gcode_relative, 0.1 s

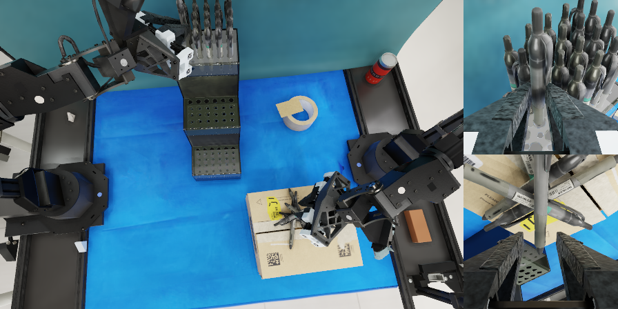R -119 -148 186, 3 37 -93, -79 58 21, 26. L 214 68 408, 68 -64 -34, -69 -73 -1, 9. Camera -146 18 779, 29 -3 -96, -11 -99 0

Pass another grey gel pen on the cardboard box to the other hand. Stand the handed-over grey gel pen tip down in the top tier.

T1 G91 G1 X0.0 Y0.0 Z0.0 A0.0 B0.0 C0.0 S27.6
T2 G91 G1 X0.1 Y0.5 Z-2.7 A0.0 B0.0 C0.0 S0.0
